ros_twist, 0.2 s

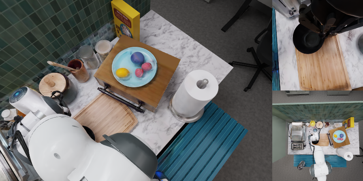R 527 85 71, -24 4 -97, 96 -17 -24, 8. Camera 207 -92 938, 26 -24 -94, -71 -70 -1

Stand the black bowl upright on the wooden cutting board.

twist: {linear: {x: 0.007, y: 0.003, z: 0.000}, angular: {x: 0.00, y: -0.02, z: 0.00}}
gripper: {position: 0.004}
